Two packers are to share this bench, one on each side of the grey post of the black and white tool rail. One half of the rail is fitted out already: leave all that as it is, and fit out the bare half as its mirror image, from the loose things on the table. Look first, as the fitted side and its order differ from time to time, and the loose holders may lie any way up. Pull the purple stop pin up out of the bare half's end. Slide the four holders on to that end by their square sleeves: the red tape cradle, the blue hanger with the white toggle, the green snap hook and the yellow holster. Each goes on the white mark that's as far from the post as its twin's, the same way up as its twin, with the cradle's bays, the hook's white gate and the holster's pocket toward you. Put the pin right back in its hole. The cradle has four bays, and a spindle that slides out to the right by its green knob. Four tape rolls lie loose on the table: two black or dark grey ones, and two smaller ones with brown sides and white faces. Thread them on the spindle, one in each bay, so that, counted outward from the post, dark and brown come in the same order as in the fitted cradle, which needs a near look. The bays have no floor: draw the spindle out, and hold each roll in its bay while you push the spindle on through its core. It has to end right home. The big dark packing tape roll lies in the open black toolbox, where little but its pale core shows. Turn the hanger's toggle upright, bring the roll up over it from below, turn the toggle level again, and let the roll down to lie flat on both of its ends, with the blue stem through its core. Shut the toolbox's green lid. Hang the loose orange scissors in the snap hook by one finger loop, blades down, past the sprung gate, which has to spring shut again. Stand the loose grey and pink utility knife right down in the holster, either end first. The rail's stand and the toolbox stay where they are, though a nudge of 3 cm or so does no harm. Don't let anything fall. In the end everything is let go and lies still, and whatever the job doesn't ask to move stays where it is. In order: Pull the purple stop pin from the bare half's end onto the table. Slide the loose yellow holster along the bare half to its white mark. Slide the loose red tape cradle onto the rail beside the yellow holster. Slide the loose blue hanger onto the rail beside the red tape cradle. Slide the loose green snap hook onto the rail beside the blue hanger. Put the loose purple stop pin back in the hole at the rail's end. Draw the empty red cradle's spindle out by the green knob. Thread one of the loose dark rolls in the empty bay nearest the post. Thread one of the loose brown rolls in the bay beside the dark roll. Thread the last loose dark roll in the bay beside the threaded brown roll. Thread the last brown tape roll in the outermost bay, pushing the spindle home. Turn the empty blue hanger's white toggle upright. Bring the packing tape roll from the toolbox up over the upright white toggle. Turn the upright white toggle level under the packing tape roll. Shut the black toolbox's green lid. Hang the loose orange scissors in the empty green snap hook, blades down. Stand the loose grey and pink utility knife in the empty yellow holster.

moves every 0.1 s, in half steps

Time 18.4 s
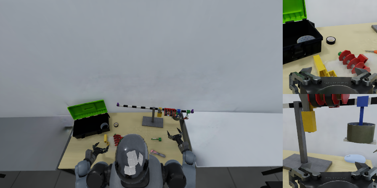C548 R565779390473524593596501528104e559762233 L403785357519559578597499477104e419749214

R499492474497492498500 L505478519503504499460
R498484448491484495500 L512454538507506497460
R502480438491480492500e556444457 L514440548508506498460e432506525
R499488462496488495500e543458470 L509462528505504499466e438486507
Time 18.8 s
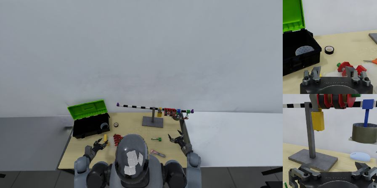C548 R565777381464529589593500538104e566756227 L405777364523555580596498474056e410750218

R500490461494488494500 L511470525504506500478
R496484444492482493500 L514458539505508499489
R502480438492480490500 L514446550508508498500e420494536
R499488462494488494500 L508466530505504499500e429474514
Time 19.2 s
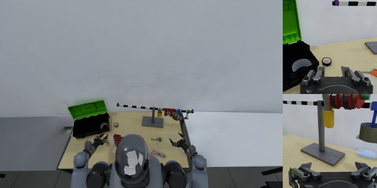C548 R564774371456535583588499548104e571748222 L408768372527551581595497470040e400750223

R499488462496488495500 L508476526503506499500
R495484446493482496500 L515462541505508496500
R502482438491482492500 L513450552508508498500e418476544
R501488463494490494500 L506474529e442470523
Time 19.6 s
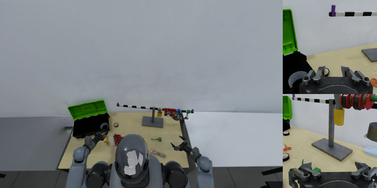C548 R564771361448541575582498557104e575740218 L410761379532548581594497465040e386746229

R499488462496488495500 L508474530505504499500
R495484446491482495500 L514466543507506497500
R501482440491480492500 L516454556509508496500e435482559
R501488463496488495500 L507472535505504499500e441462532
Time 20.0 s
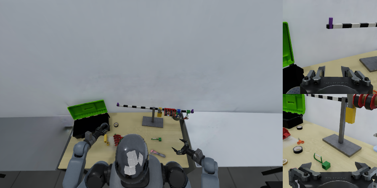C548 R564768350441547566574498567104e578732215 L413752388537543582592497460040e374743239

R501488463496488495500 L506480534503504499500
R498484445491482495500 L515470546507508497500
R502480438491482492500 L514460559509510496500e442464563
R501488463496490495500 L506476536505504499500e449450535
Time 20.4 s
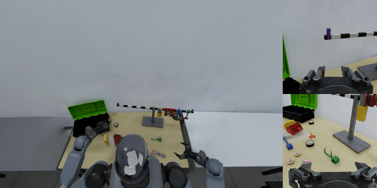C548 R564765340437552557567499575104e580725212 L416746397542538582589497455040e365737249

R498488464496488495500e519444488 L504484537504504500500
R496484444491482495500e525422485 L517476550507508497500
R499484434489480491500 L514464562509508496500e450448568
R499490462494488494500 L505478538507506497500e462446540
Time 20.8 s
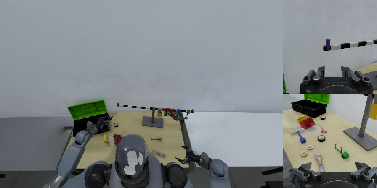C548 R564762330433557547558501582104e583714210 L420740407548532582587498450040e356729260

R499496490e518450497 L504488540505506499500
Re522444499 L514486555507508497500
R500502496 L511476563508508498500
L503486541505504499500
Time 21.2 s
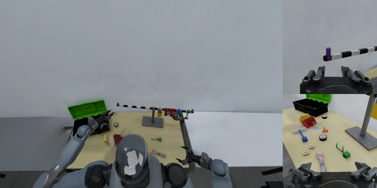C548 R563762329433558546557501582104e585707209 L423736416553528580584498445040e350719271

Re512470503 L503492534505504499500
Re514462504 L507492535505504499500
L503490534505504499500
L502492527
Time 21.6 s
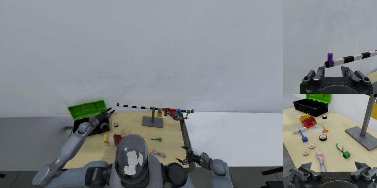C548 R563762329433558546557501582104e587702210 L425735423556524579582499442040e349716278

L500494523503502499500
Re510474503 L503494518
Re511470504 L501496517501502498500
L502496513
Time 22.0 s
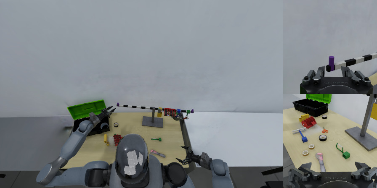C548 R563762329433558546557501582104e588699210 L426734426558523578581499441040e350720281

L499496513503500499500
L502496513
Re507482504 L503498511503502499500
Re507482504 L500498507
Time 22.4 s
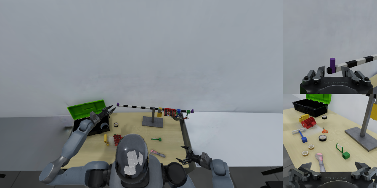C548 R563762329433558546557500582104e588697210 L426734428559521578580500440040e351723283

L498498503
hold
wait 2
L519506523
L536512545
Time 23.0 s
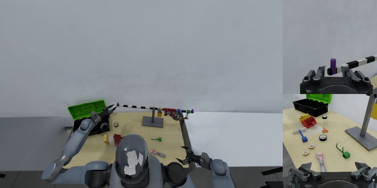C548 R563762329433558546557501582104e588697210 L429735431559521578580501440040e352726286

L527508533
L511500521
L508504519
L512508519
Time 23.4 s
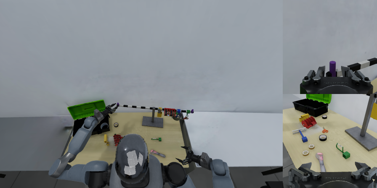C548 R563762329433558546557501582104e588697210 L433736436559521578580500440040e355732292

L511506521
L506504513498498499460
L501502505498498499460
L500500500500500500473
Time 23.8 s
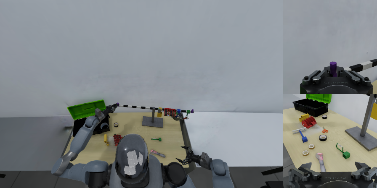C548 R563762329433558546557501582104e588697210 L434736438558521579580500441016e357734294

L500500500500500500485
L500500500500500500484
L500500500500500500485
L500490500
L500480500
L500472500
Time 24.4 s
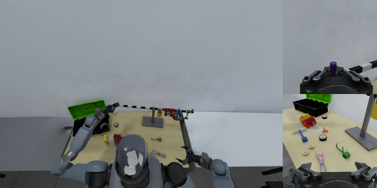C548 R563762329433558546557501582104e588697210 L434734438558521578580499441016e357734295

L502472501
L502468501
L500462500
L500474500e491482504
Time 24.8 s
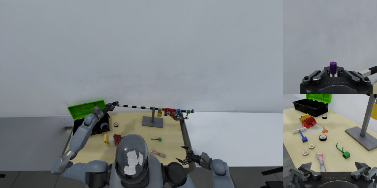C548 R563762329433558546557501582104e588697210 L434729438558521578580499440016e356733296

L500490500e493484500
hold
hold
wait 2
L488502474503508511490
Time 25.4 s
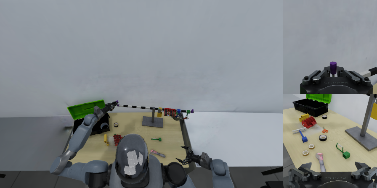C548 R563762329433558546557501582104e588697210 L434728438558521579580500441016e355731296

L473504447506514522490
L473506456505510519490
L479512453503514523490
L475518441503518530490
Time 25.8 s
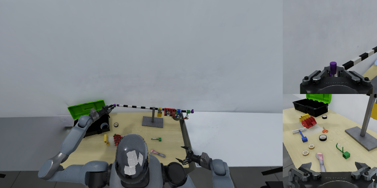C548 R563762329433558546557501582104e588697210 L428729426563529572571517432016e349716287

L479508464503510518490
L487518464500510519490
L483522450502516527490
L480520451504518533490
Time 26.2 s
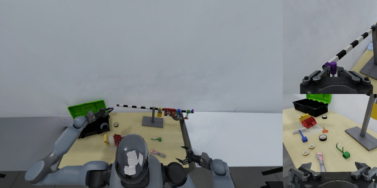C548 R563762329433558546557501582104e588697210 L424731417563538567560531426016e346698281

L485532451501516533490
L491536457500516535490
L493538461500516535490
L499536467499516532490e506456501
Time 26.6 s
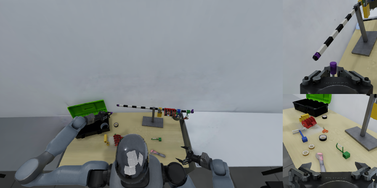C548 R563762329433558546557501582104e588697210 L421738409559553561541545421016e347682280

L501538470498516534490e505470508
L507544476498516534490
L512546479498514534490
L516550484497514533490
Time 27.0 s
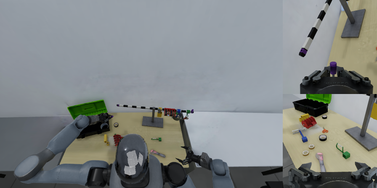C548 R563762329433558546557501582104e588697210 L422747405550568554520552417016e348676284

L519552488497514533490
L520560491496512535490
L523564493493514535490
L526566495491514534490
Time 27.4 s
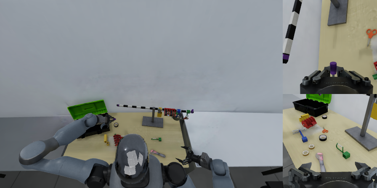C548 R563762329433558546557501582104e588697210 L426758404536580548498552415016e355660298

L523568500491512534490e553446599
L526570499488512535490
L527570502489512533490
L516542505493508519490
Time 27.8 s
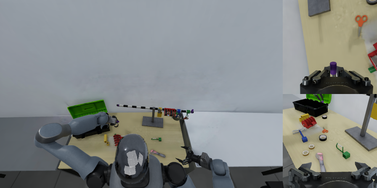C548 R563762329433558546557501582104e588697210 L430771404520589540479544413016e368650319

L512546503491506518490
L515558509489508526490
L516546505490508520490
L510546506490506520490
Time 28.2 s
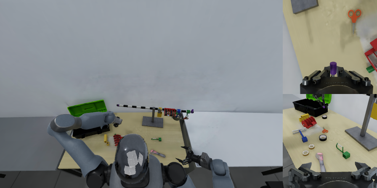C548 R563762329433558546557501582104e588697210 L433781405508594533468534411016e380648333

L511560504487508525490
L514546504490508517490
L506548501487506518490
L505562499481508524490
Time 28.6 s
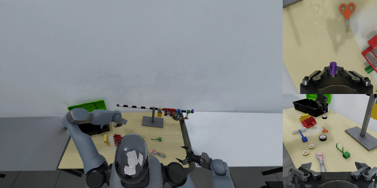C548 R563762329433558546557501582104e588697210 L435792404494597523458519411016e394650346

L507546500488506516490
L500540500490506513490
L496544491485508514490
L499546490485508514490
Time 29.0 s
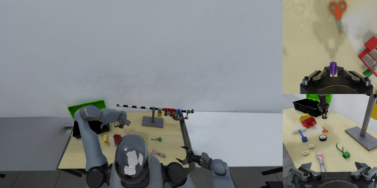C548 R563762329433558546557501582104e588697210 L436801402485598513452505412016e405655354

L496526500492504509490
L499522502
L496524502e488528509
L497524501e486530508
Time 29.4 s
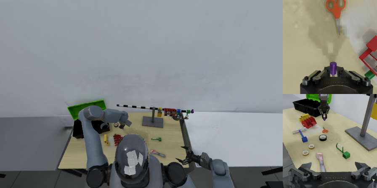C548 R563762329433558546557501582104e588697210 L436805402483598511450501413016e408659357

L498520499
L499514502
L499514502
L499514502
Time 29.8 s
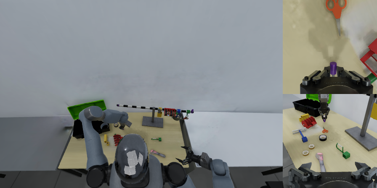C548 R563762329433558546557501582104e588697210 L436808402483598511451501413016e407662358

L499514502
L499514502
L499508502
L497504501500500500517e490510501
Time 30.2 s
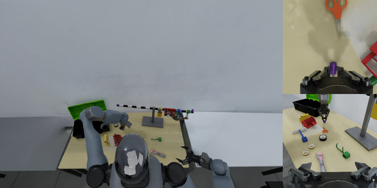C548 R563762329433558546557501582104e588697210 L436810402483598511450501413017e407664359

L496502502502500501517e491508499
L497502501500498500513
hold
hold
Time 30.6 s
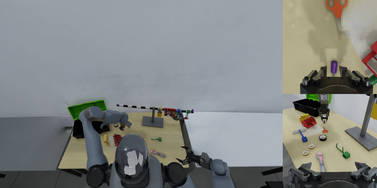C548 R563762329433558546557501582104e588697210 L436810402483598512451502413031e406664359

hold
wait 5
L504482498
L508466495
L510456499
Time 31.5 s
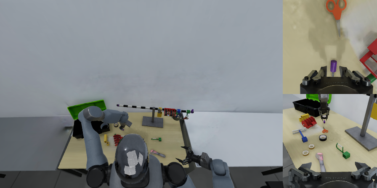C548 R563762329433558546557501582104e588697210 L437806401483598511451501413031e406662357

L507456497
L497468493503516502512
L486480492505532503512
L479490481502536501508e472478476
